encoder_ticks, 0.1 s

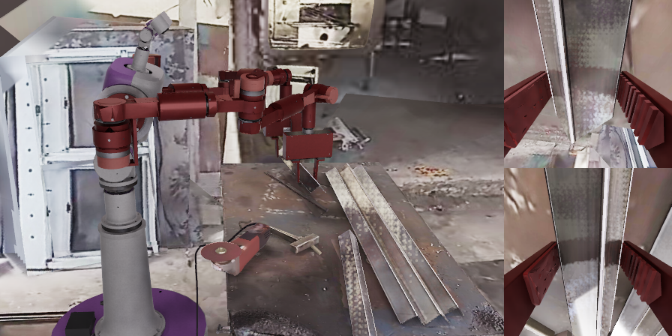R joints 16 103 8 -35 83 94 -50, 630 10 87, 0 -1 -100, 99 14 0, 53. L joints -11 61 -11 -89 -84 98 22, 588 282 85, 1 0 -100, -99 -16 -1, 53. Base. Head 0 54. Camera 323 -1881 816, 6 94 -34, 100 -6 0
2229,3225,2135,1647,2989,3116,1480,53,1920,2739,1918,1030,1088,3166,2295,53,0,0,2048,2048,2661

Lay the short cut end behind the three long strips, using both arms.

2229,3225,2135,1647,2989,3116,1480,38,1920,2739,1918,1030,1088,3166,2295,38,2,-10,2048,2048,2660
